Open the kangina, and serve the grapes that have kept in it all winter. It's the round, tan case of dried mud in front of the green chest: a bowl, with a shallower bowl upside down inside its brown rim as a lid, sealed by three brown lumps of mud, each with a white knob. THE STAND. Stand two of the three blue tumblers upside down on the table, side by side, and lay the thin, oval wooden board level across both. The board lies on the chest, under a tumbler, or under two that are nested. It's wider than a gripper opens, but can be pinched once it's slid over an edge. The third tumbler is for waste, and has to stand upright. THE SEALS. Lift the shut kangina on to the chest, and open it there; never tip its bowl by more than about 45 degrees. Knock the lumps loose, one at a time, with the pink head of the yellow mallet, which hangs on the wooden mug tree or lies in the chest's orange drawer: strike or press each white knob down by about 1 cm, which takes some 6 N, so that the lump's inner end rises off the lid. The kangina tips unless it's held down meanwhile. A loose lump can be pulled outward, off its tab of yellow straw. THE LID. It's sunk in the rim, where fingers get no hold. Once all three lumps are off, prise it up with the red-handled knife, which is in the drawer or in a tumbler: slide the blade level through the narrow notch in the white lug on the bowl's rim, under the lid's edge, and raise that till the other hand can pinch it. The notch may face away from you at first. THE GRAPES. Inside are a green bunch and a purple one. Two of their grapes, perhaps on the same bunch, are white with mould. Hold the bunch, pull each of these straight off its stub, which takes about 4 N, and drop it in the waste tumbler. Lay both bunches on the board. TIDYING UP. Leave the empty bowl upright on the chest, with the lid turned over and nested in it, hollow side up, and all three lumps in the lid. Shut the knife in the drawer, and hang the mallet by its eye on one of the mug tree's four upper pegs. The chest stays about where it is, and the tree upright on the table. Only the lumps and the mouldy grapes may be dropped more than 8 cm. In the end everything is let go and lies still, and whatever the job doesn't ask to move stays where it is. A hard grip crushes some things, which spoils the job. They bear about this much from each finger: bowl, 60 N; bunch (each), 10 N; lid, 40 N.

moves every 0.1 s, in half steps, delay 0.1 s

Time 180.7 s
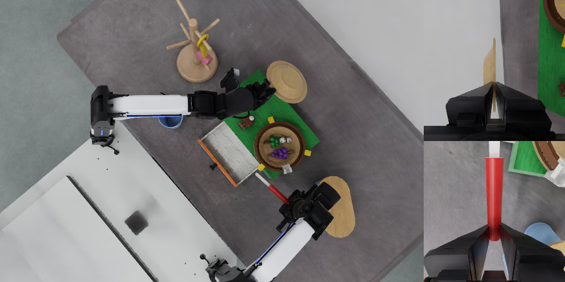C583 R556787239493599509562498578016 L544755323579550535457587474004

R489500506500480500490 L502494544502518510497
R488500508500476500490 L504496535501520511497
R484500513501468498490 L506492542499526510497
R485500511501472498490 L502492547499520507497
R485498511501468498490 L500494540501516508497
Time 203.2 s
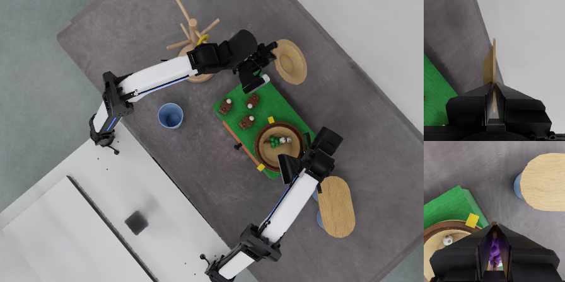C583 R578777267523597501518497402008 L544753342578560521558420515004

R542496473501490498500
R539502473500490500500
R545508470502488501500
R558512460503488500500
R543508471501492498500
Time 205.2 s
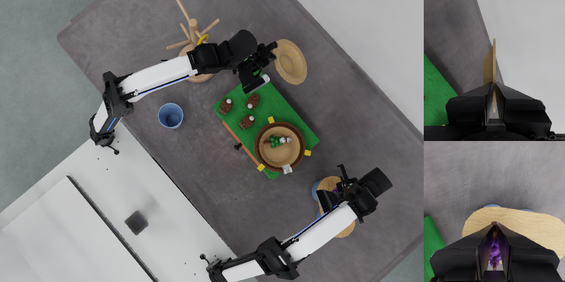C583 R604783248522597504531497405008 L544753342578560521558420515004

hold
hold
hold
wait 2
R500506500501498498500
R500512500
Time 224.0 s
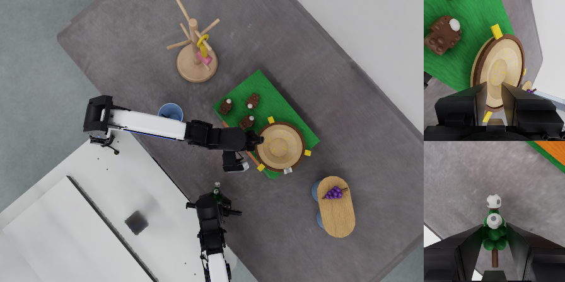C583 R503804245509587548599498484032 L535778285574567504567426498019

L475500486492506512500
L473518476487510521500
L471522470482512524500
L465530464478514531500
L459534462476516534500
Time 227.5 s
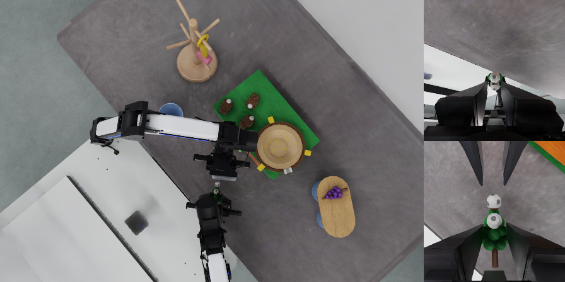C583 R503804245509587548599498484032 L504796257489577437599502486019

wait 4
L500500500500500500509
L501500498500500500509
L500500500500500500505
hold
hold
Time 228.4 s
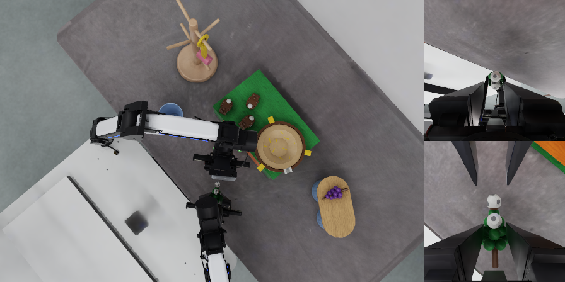C583 R503804245509587548599498484032 L504795257489577437599502486028

hold
L499508492
L496514486500498500500
L498512487
L502510491
L502510491
L501512490
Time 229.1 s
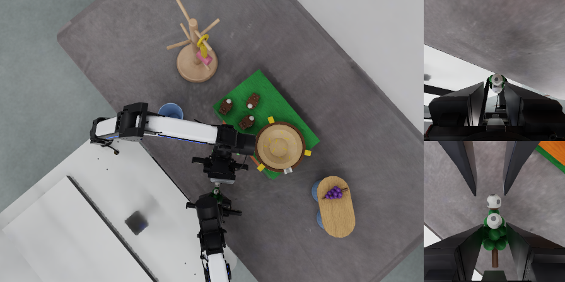C583 R503804245509587548599498484032 L503798254489577437599502486028

L502510489
L503510490
L502510491
L502508494
L503504497
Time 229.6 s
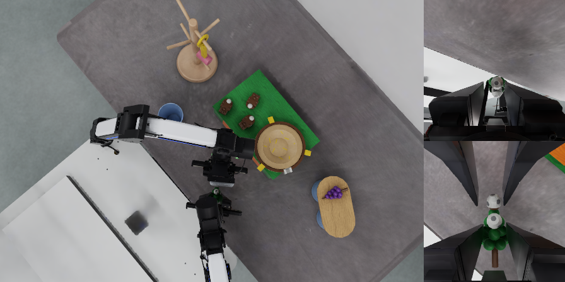C583 R503804245509587548599498484032 L503800252489577437599502486028

hold
hold
hold
L500502500502498501495
L500502500502498501495
L502502501500500500493
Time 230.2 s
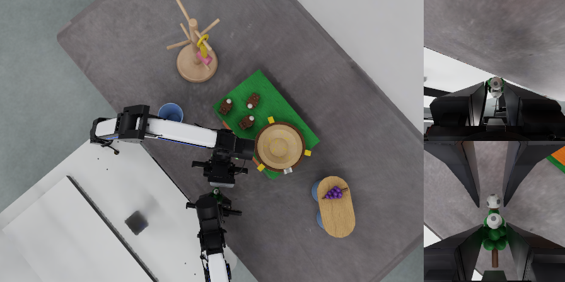C583 R503804245509587548599498484032 L503800252490577437599502487025

L502502501500500500493
L502502501500500500493
L500502503500500500493
L500500503500500500495
hold
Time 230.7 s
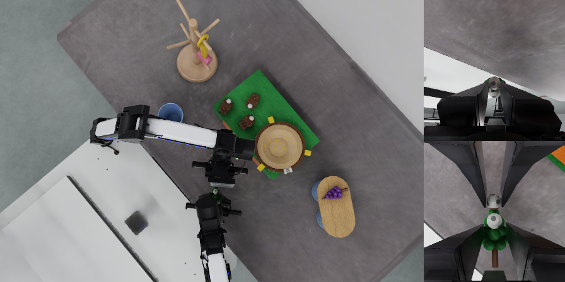C583 R502805245508588548599499486032 L503800252490577437599502487016

hold
L500502500500500500506
L498500499
L500500500
hold
L501494508
L503488515
L501484520
R501504496 L502482523
R501508490 L500488516
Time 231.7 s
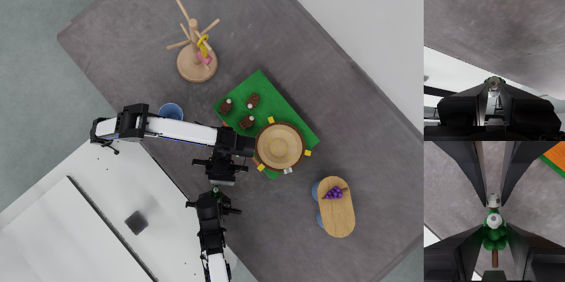C583 R502803247508586551599499485032 L503798254489577437599502486016

R499510486493500499500 L501494511
R499506492 L500496506
R499496507 L502496501
R498494509
R499496507 L503496500
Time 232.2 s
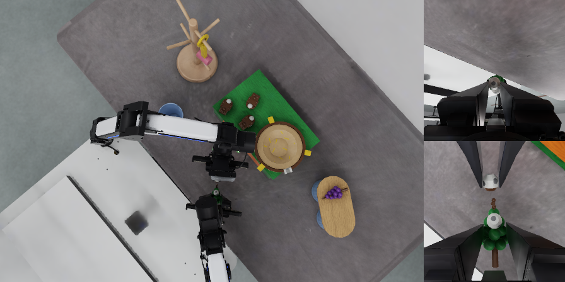C583 R503805244509588546599498485032 L503798256490577437599503487016

R499496504
R500498503
R499498502
hold
L500486513
L496472526
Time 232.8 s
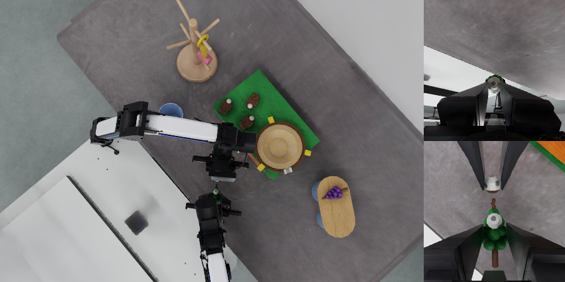C583 R502805245509588547599498485032 L503797256490577437599502486016

L481472534502498501500
L470478538503496500500
L453484542504494501500
L444486544504492501500
L447484544504492501500
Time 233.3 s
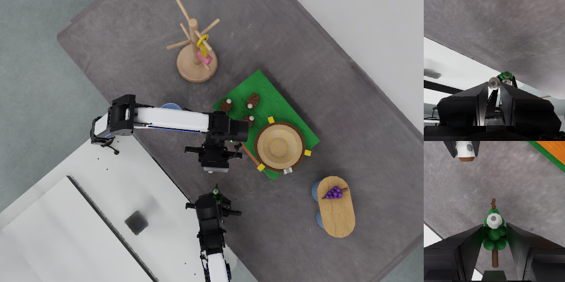C583 R502805245509588547599498485032 L495791265491578438599503490016

L448486545506492500500
L443488548506492500500
L441488550504492501500
L459492536503494500500
L460494537504494501500
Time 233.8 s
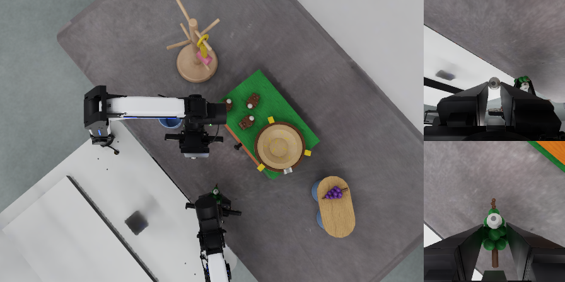C583 R502805245509588547599498485032 L484788275496580441600503496016

L454494547504492501500
L446492556506490502500
L459496541504494501500
L463500542504494501500
L463502555504490501500
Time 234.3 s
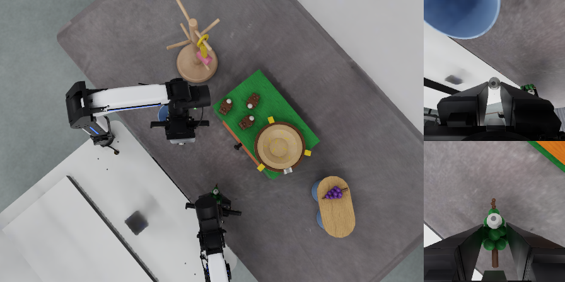C583 R502805245509588547599498485032 L475786285500583444600502503016

L458502564507488501500
L470502540504494501500
L478506534504496501500
L483508538503494503500
L482508542503492503500
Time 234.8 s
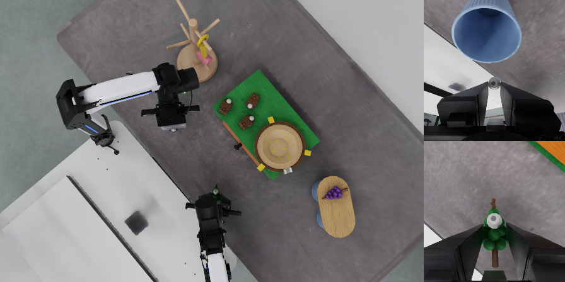C583 R502805245509588547599498485032 L468787298504585447599502511016

L483506532503494503500
L486506522
L488506516502496501500
L490506515
L493506515502496501500
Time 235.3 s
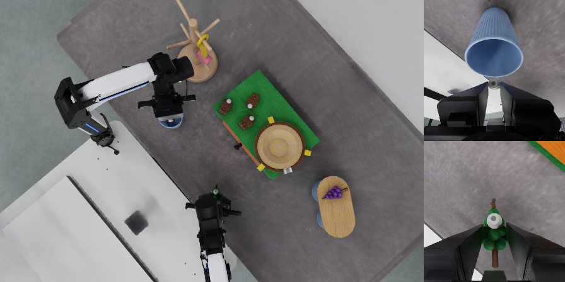C583 R502805245509588547599498485032 L466788303506586449599502514016

L493504515
L494506516502498501500
L494506516502498501500
L495504509
L497502503
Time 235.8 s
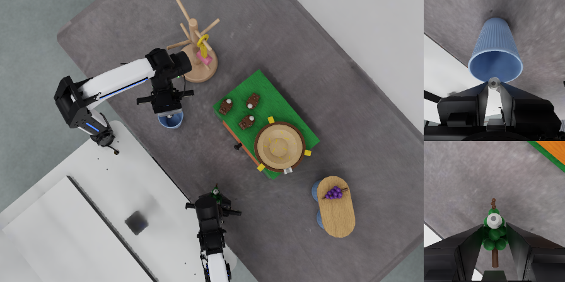C583 R502805245509588547599498485032 L465789307506587450599502516016

hold
hold
hold
L497502500500498500514
L497502500500498500513
L497502500502498501507
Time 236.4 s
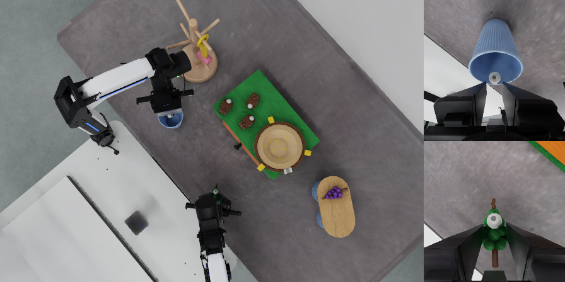C583 R502805245509588547599498485032 L465789307506587451599502516024

L500500500
hold
hold
L501488496498500499500
L504478493
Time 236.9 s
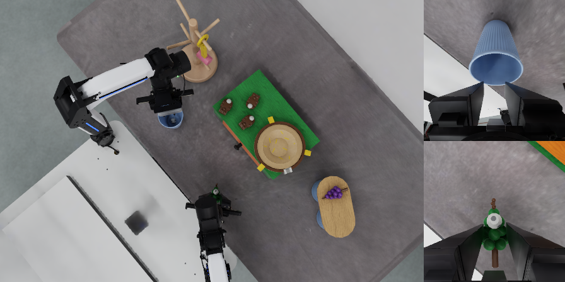C583 R502805245509588547599498485032 L465789307507587451598502517028

L513478479496502499500
L520484467491504498500
L532488451487506497500
L541490440484508497500
L539492446485506495500
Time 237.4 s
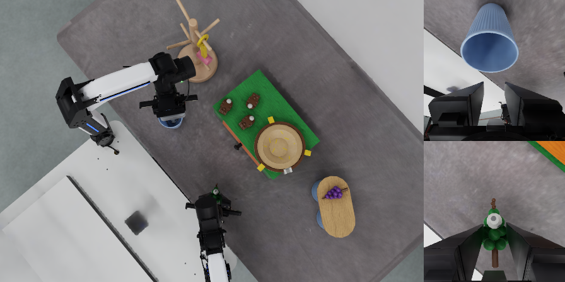C583 R502805245509588547599498485032 L470785299505584446599502512028

L540494447485504495500
L545494441484506497500
L549496434483508496500
L547500433483508496500
L549504434481508497500
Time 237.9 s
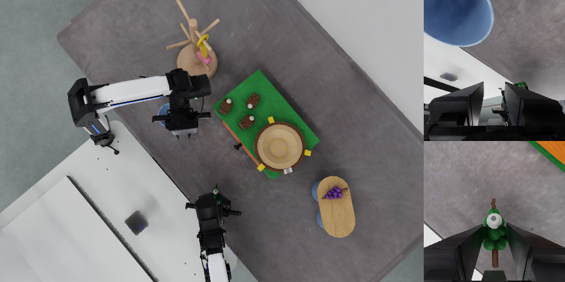C583 R502805245509588547599498485032 L478785287504579438600500506028

L549506434481508497500
L548508435483508498500
L547508433482508500500
L546510434482508500500
L545514436482510500500
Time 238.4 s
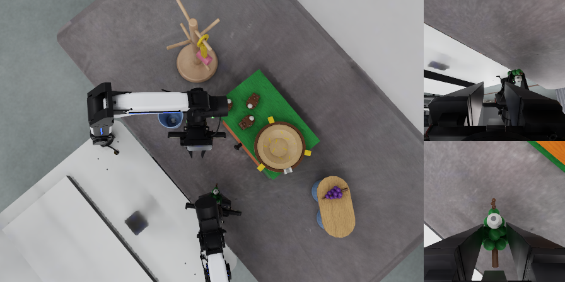C583 R502805245509588547599498485032 L489788272499570429600501499028

L545518439482510500500
L541518440483508501500
L527510463489504501500
L522506469489504501500
L523508470490504502500
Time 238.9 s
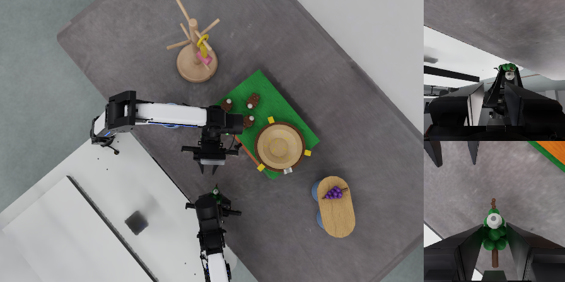C583 R502805245509588547599498485032 L497792261493563422600501492028

L520512467490506502500
L518508470492506501500
L514504478492504501500
L511504481493502502500
L512504484493502502500
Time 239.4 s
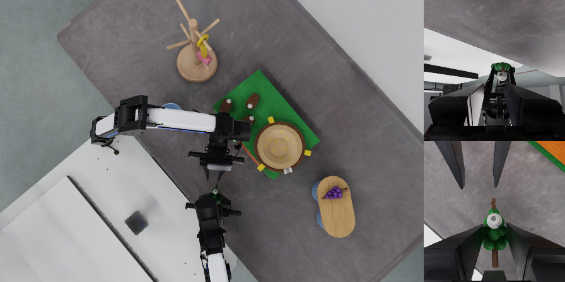C583 R502805245509588547599498485032 L500794255490559420599502489028

L510504482494502500500
L510506482494502500500
L510506482494504500500
L509504487494502500500
L505502491
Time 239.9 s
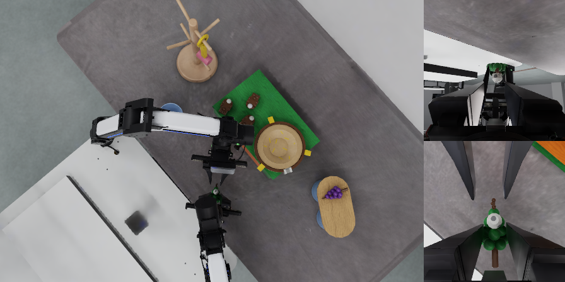C583 R502805245509588547599498485032 L502796252488557418599502487028

L504500493
L502500494
L502500494
L502500494
L504500495
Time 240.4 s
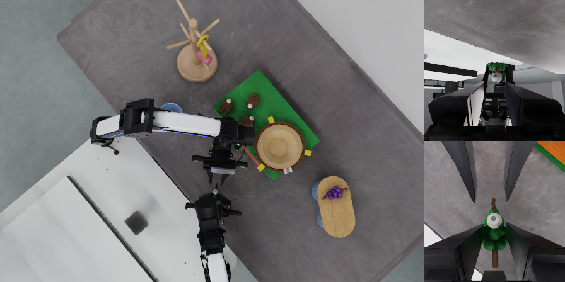C583 R502805245509588547599498485032 L502796252488556418599502487028

hold
hold
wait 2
L499508492497498500500
L499514486496496499500
L498512487
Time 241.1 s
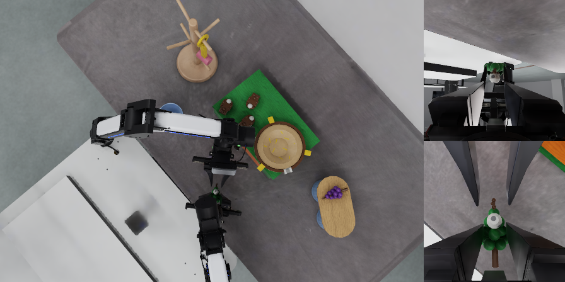C583 R502805245509588547599498485032 L503798250488554417599502488028

L502504489
L499502489
L496504489
L498504487
L499502489
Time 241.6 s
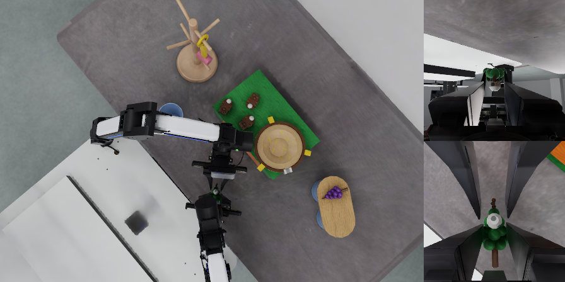C583 R502805245509588547599498485032 L503800248489554416599502488028

L498502487
L498502493
hold
L499496502
L499496502
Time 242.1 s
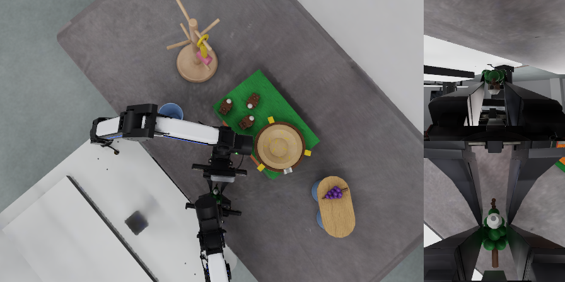C583 R502805245509588547599498485032 L503801246489554416599501488028

L499496502
hold
hold
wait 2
L500500500500498500495
L500500500500498500495
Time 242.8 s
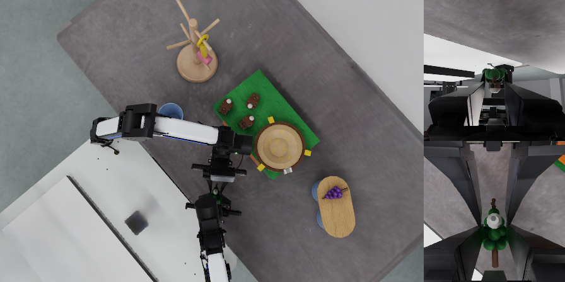C583 R502805245509588547599498485032 L502800246490554416599501489026

L502500501500500500493
L502500501500500500493
L500500500500500500493
L500502500500500500493
L500502500500500500495
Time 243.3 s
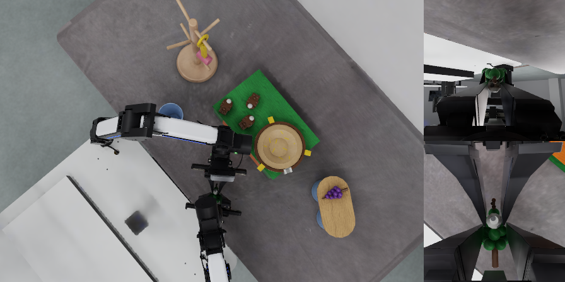C583 R502805245509588547599498485032 L502800246490554416599501489016

hold
hold
L500502500500500500506
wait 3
L498490499
L498480499
L498472499
L498466499
R501504498 L500468497
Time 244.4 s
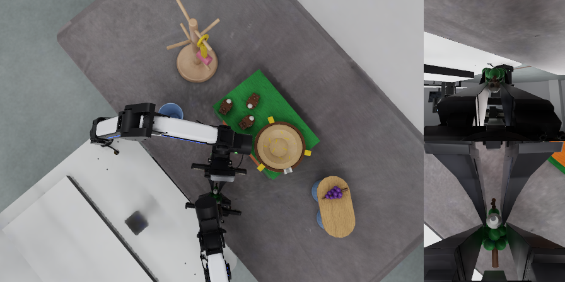C583 R502804246509587548599498485032 L502799247490555417599502489016

R501506496 L500472494
R501506493 L499474492491500498500
R501506493 L499474492491500498500
R500506494 L499474492491500498500
R500504497 L500482494493500499500
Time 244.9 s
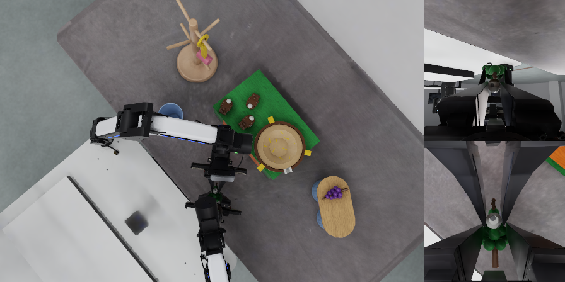C583 R502804245509587548599498485032 L502796246490555417599501489016

R499496504
R499494507 L500510503
R499494507 L500510503
R499494504 L500510503
R499496504 L500508503
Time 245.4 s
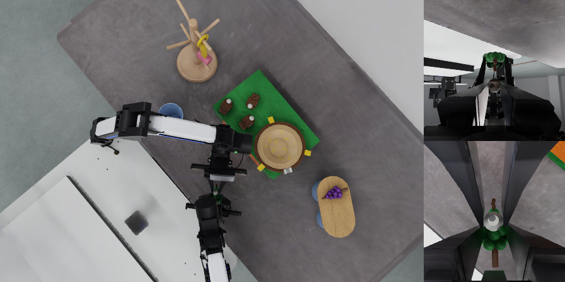C583 R502805245509588547599498485032 L502794246490552415599501489016

L500506503
L500504500
hold
hold
hold
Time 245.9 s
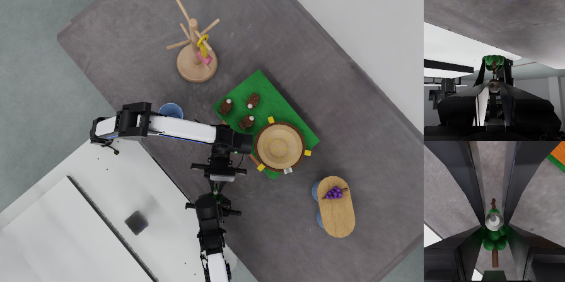C583 R502804245509588547599498485032 L502795246491553416599501489016

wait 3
L500490518503500500500
L500480537
R524488494499510502500 L492478546508502499500
R549476489497518503500 L484484547513502498500
R564468484497522503500 L475486544520502496500
R564470481495522503500 L469484545521502494500
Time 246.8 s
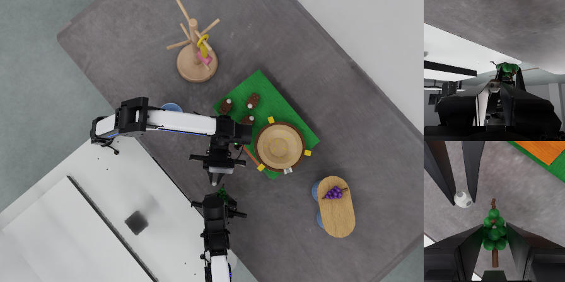C583 R509801245512587547597499476032 L501793254490559420599502489016

R562470480495524503500 L468488549524502497500
R537482484496514502500 L478492531515502497500
R539482486495514503500 L476492534517502496500
R553476485495520506500 L471490543521502497500
R565472482495524503500 L464486554527502497500
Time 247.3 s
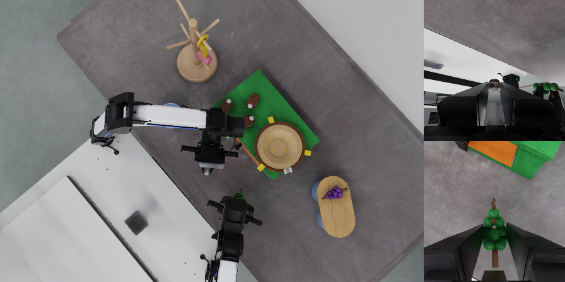C583 R522794242518589543592501460032 L495791262490571430599501488016

R537486484495514503500 L476492537518502497500
R537488484495514503500 L475492539518502497500
R554482483496520505500 L468490546521504497500
R567476484495524503500 L461486554525504495500
R565480482493524505500 L460488558528502495500
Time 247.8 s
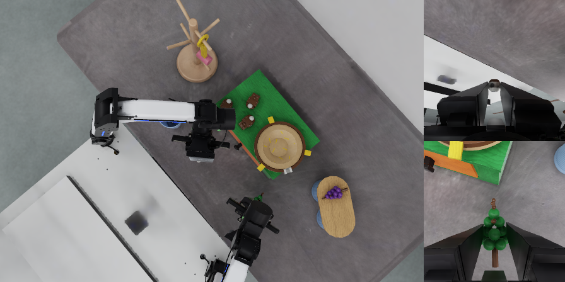C583 R537788239523590537583501444032 L488789273491582444599501486016

R565484480495526506500 L460488558530502496500
R562484480495526506500 L463488555527502497500
R563486483495524506500 L462490557527504497500
R565488482495526506500 L460492558530504496500
R563492483495526506500 L462492557527504497500
